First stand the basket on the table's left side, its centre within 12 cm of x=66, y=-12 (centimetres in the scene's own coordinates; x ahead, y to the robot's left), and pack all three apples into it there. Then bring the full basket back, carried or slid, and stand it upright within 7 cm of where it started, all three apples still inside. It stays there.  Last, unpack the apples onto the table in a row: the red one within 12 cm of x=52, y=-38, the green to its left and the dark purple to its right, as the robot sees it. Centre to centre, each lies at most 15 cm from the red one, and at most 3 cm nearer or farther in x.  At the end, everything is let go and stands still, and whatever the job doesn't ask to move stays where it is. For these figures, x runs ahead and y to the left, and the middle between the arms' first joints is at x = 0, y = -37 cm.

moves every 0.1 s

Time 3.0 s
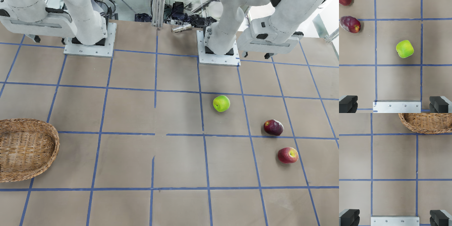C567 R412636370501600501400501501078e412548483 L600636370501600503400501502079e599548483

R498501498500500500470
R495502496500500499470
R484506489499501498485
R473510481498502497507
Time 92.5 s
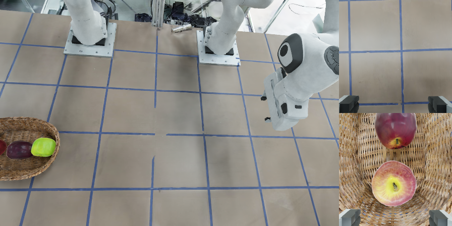C567 R340686291502600500493500400076e382581388 L607649319501600500496500400077e600545426

R497499503501494503500
R496499502501497503500
R495499501500498503500
R495500501500498502500
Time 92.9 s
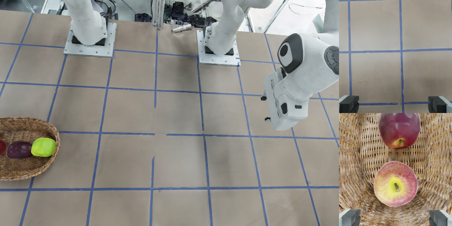C567 R340686291501600500496500400076e382580388 L607649319501600500496500400077e600545426

R496500501
R497500501
R497500501
R498500501
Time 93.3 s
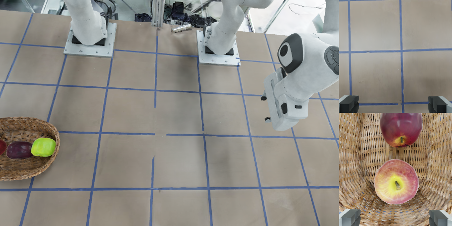C567 R339686292500600500497500400076e382580388 L607649319501600500496500400077e600545426

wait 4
R501500499
R502501499
R504506497
R506511495
R506517494
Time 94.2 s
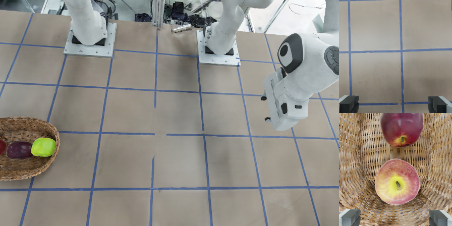C567 R339687292500600500497500400076e382580388 L607649319501600500496500400077e600545426

R505521494
R504525494
R503527494
R505524495
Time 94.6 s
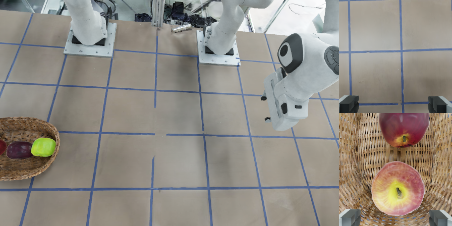C567 R341691292500600500498500400076e382582387 L607649319501600500496500400077e600545426

R507521495
R509516495
R510512495
R508509495
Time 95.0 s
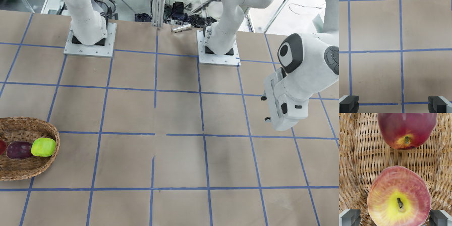C567 R343695292500600500499500400076e382583386 L607649319501600500496500400077e600545426

R508508495
R509508496
R510508496501503501500
R512508497501503501500
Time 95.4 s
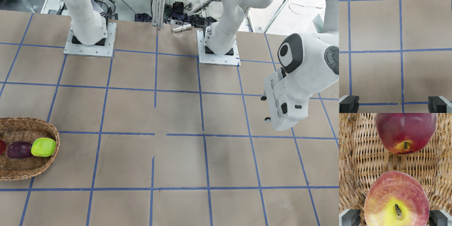C567 R345695292500600500499500400076e383583386 L607649319501600500496500400077e600545426

R509507497501503501500
R506506497500503500500
R502504498500503500500
R501504498500503500500
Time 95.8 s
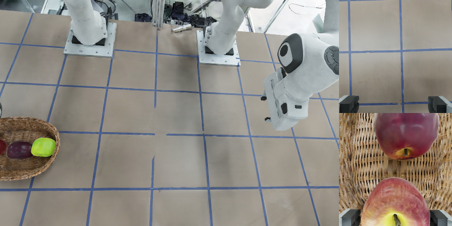C567 R347696292500600500499500400076e384583386 L607649319501600500496500400077e600545426

R501504498500503500500
R501504498500503500500
R501504498
R501503498
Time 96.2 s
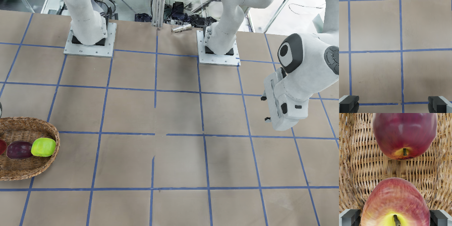C567 R347696292500600500497500400076e384583386 L607649319501600500496500400077e600545426

R501503498
R501503498
R500503498
R500502498
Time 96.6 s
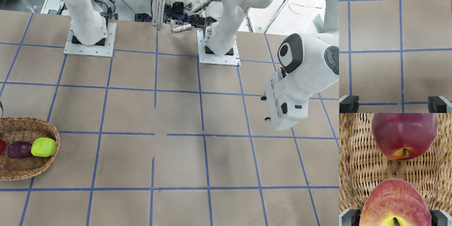C567 R347697292500600501497501400076e384583385 L607649319501600500496500400077e600545426

R499501497
R499499497
R499499497
R499498497
R499499498
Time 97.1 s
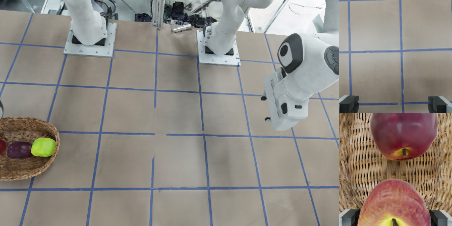C567 R347697291500600500497500400076e384584385 L607649319501600500496500400077e600545426

R499499498
hold
hold
hold
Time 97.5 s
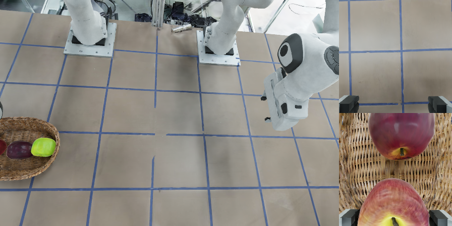C567 R347697291500600500497500400076e384584385 L607649319501600500496500400077e600545426

hold
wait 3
R500500501501500500495
R500500501501500500495
R500500501501500500493
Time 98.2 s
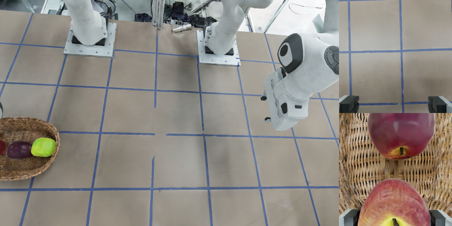C567 R347697291500600500497500400072e384584385 L607649319501600500496500400077e600545426

R500500501501500500493
R501500501501500500493
R501500501500500500493
R500500501500501500495
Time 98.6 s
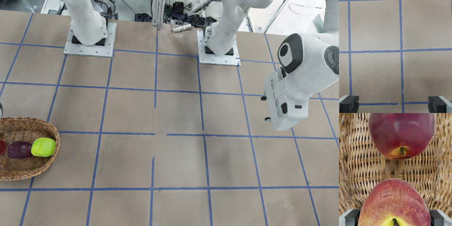C567 R347697291500600500497500400070e384584385 L607649319501600500496500400077e600545426

R500500501500501500495
R501498501500500500506
R500497501
R500481501
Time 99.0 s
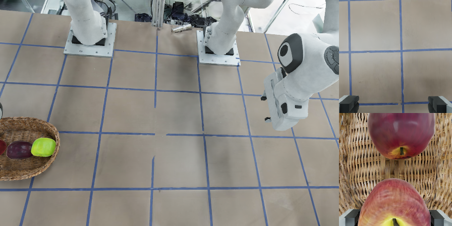C567 R347697291500600501496501400070e384584385 L607649319501600500496500400077e600545426

R500465501
R506443502
R513425504
R526429508
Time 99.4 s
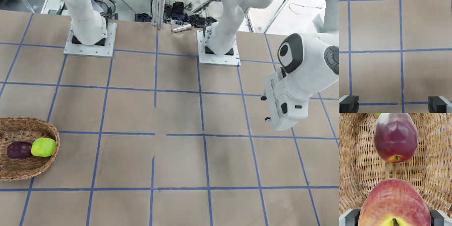C567 R347684289500600500497500400070e385579388 L607649319501600500496500400077e600545426

R537440513
R547462519
R552480523
R553493525
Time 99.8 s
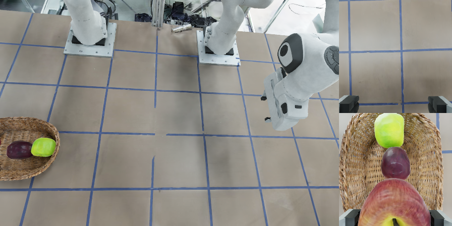C567 R360672289500600501497501400070e391570392 L607649319501600500496500400077e600545426

R551498525
R550499523
R548498521
R548497521497499501500
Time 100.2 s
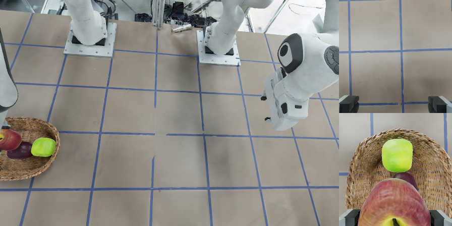C567 R375674293501600503497503400070e396567394 L607649319501600500496500400077e600545426

R548497521497499501500
R548497521497499501500
R547497521497500501500
R547497520497500501500
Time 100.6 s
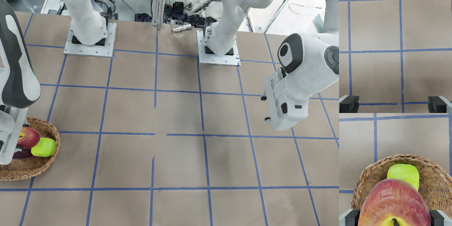C567 R390675295501600503498503400070e401564396 L607649319501600500496500400077e600545426

R546497520497500501500
R546497520497500501500
R546498520497500501500
R546498519497500501500
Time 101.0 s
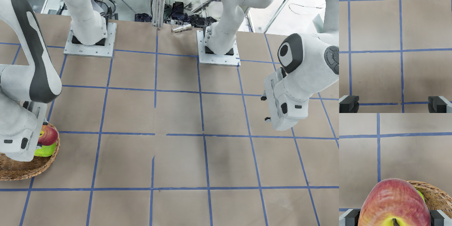C567 R405676298501600504498504400070e405562397 L607649319501600500496500400077e600545426

R545498519496500501500
R545498519496500501500
R545498519496500501500
R544498519497499501500
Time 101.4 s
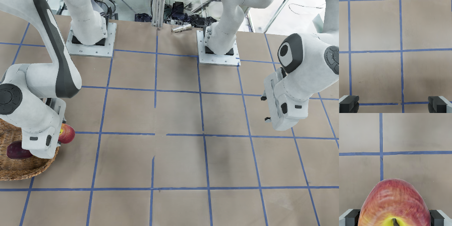C567 R420677300500600503499503400070e410561398 L607649319501600500496500400077e600545426

R544498519497499501500
R544498518497500500500
R544498518497500500500
R544498518496500500500
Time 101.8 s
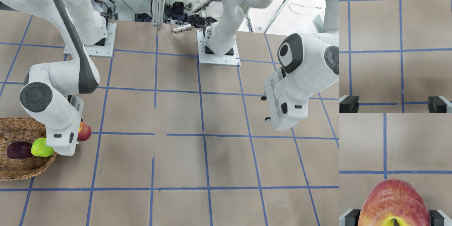C567 R435678303500600504499504400070e415561398 L607649319501600500496500400077e600545426

R544498517496500500500
R543499517497500500500
R543499517497500500500
R543500516497500500500
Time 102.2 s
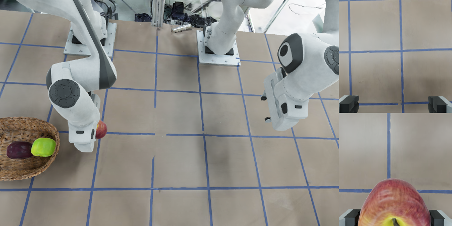C567 R449678306499600503499503400070e419561398 L607649319501600500496500400077e600545426

R543502515497500500500
R544503514
R544504513
R545506511
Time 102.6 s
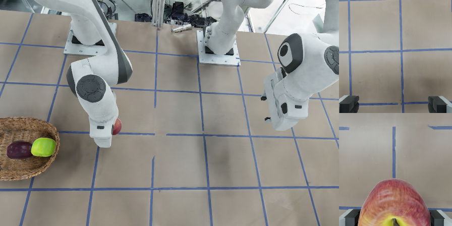C567 R463678310499600503499503400070e424561399 L607649319501600500496500400077e600545426

R546506509
R543509506497499499500
R540511504497499499500
R533515502
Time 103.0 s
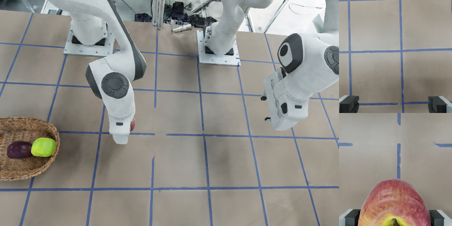C567 R476680314498600502500502400070e429563398 L607649319501600500496500400077e600545426

R529518500
R522520499
R518520498
R514520497
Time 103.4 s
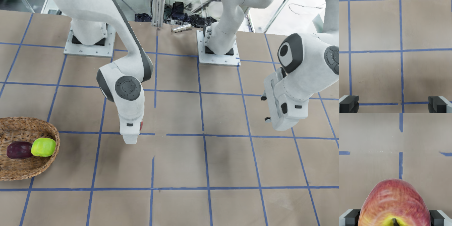C567 R483685315498600502500502400070e432566395 L607649319501600500496500400077e600545426

R512519497
R509520497
R508520497
R506521497
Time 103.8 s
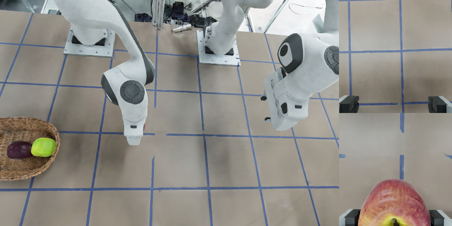C567 R485690315498600503500503400070e433569393 L607649319501600500496500400077e600545426

R505521497
R504519496
R503517496
R502514496
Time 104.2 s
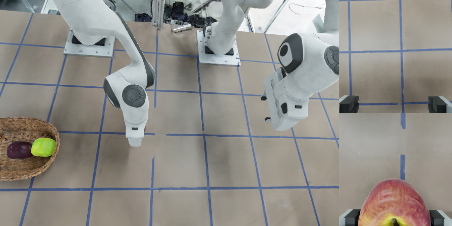C567 R486696315498600503500503400070e434572391 L607649319501600500496500400077e600545426

R502512496
R501511496
R501511496
R501511496
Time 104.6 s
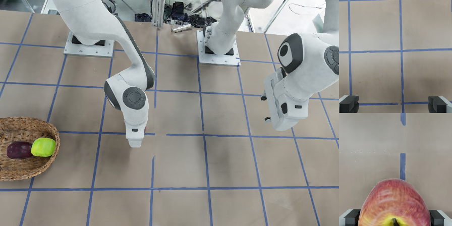C567 R486699315498600503500503400070e435574389 L607649319501600500496500400077e600545426

R502511497
R502508497
R502505497
R502503496
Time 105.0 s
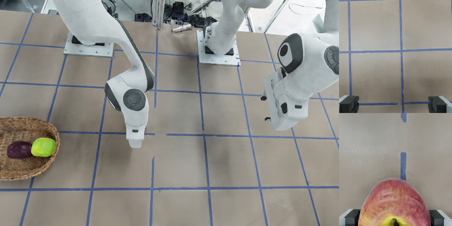C567 R486701315499600503500503400070e435575388 L607649319501600500496500400077e600545426

R501501496497500499500
R501501498
hold
hold
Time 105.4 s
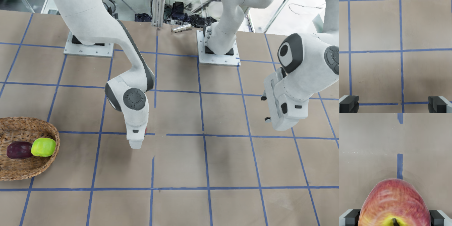C567 R486701314499600500500500400070e436576388 L607649319501600500496500400077e600545426

hold
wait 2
R499500502501500500514
R499500502501500500509
R499500502501500500507
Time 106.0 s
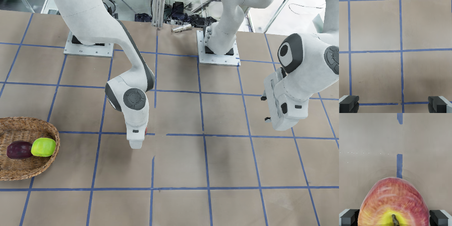C567 R487701314499600500500500400077e436576389 L607649319501600500496500400077e600545426

R499500502
R499500501
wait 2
R499499501
R499486501
R499474501
R492454500
R486436499
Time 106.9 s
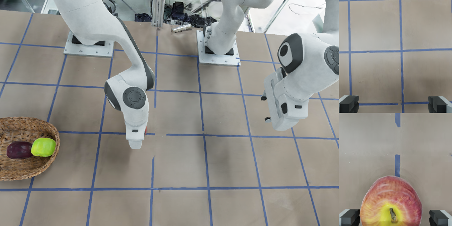C567 R486696312499600499500499400077e435573390 L607649319501600500496500400077e600545426

R473441499
R462452500
R453472501
R450486501502498499500
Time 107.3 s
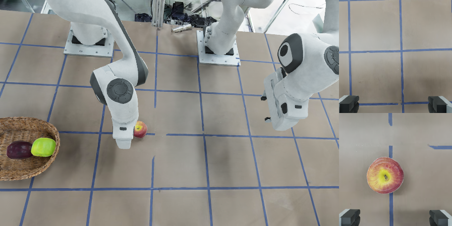C567 R476684309498600499498499400077e429566395 L607649319501600500496500400077e600545426

R450494501502498499500
R452496499502498499500
R454495498501498498500
R455493496500498498500
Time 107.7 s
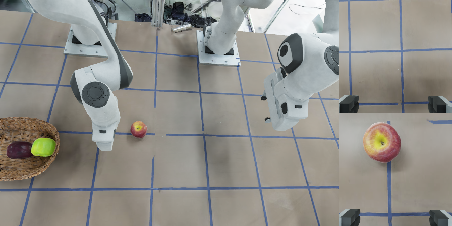C567 R460684307498600501498501400077e423565395 L607649319501600500496500400077e600545426

R455493495500498498500
R455492495499498498500
R455493495499498498500
R455493494499498498500
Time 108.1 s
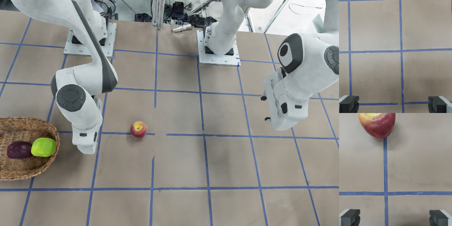C567 R446684305498600502498502400077e418564395 L607649319501600500496500400077e600545426

R455494494499498498500
R455494493499498498500
R455494493499498498500
R455494493499498498500
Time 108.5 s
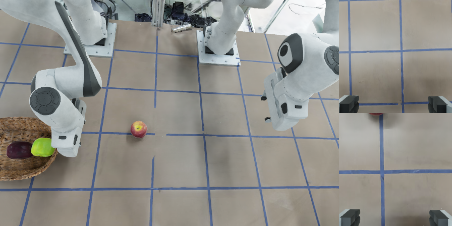C567 R431684302498600502498502400077e413564395 L607649319501600500496500400077e600545426

R456494492498498498500
R456494491498498498500
R456494489498497498500
R456494488499497498500
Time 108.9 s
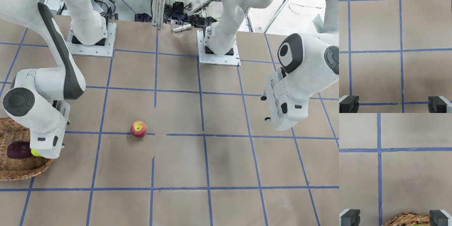C567 R416684301498600502499502400077e408564395 L607649319501600500496500400077e600545426

R456494486499498498500
R456495485
R456497484
R456499483
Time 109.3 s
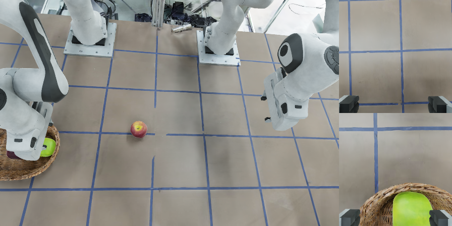C567 R402683298498600500499500400077e403564395 L607649319501600500496500400077e600545426

R456501483501498498500
R456501483501498498500
R459501483501498498500
R462501484501498498500
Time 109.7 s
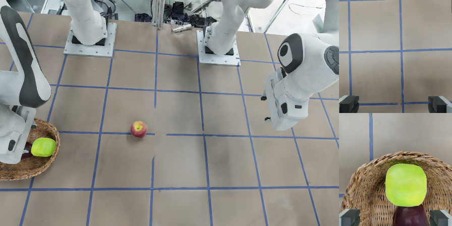C567 R388683296498600499498499400077e399566394 L607649319501600500496500400077e600545426

R467501485501498498500
R471500485502498498500
R475500486502498498500
R478500487501498498500
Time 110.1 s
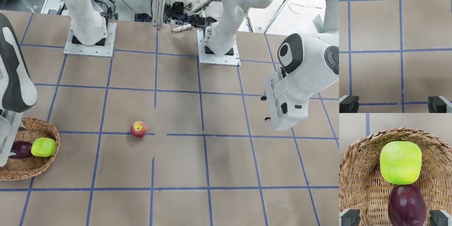C567 R378683294497600500498500400077e395569392 L607649319501600500496500400077e600545426

R481500488501498497500
R482500489501498497500
R482500489501498498500
R481499489501498498500
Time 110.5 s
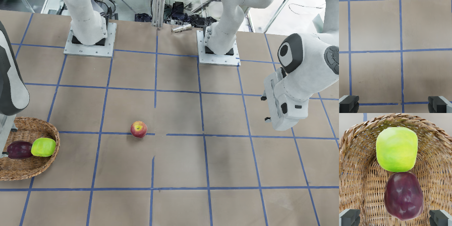C567 R373683292498600499499499400077e393570392 L607649319501600500496500400077e600545426

R481499489501498498500
R481499489501498498500
R483499490501498498500
R485500490501498498500
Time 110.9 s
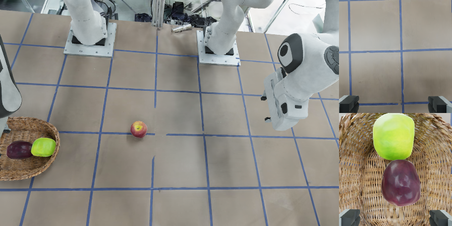C567 R367683291497600499499499400077e391572391 L607649319501600500496500400077e600545426

R487500491501498498500
R489500491501498497500
R490499492501498497500
R490499492501498498500
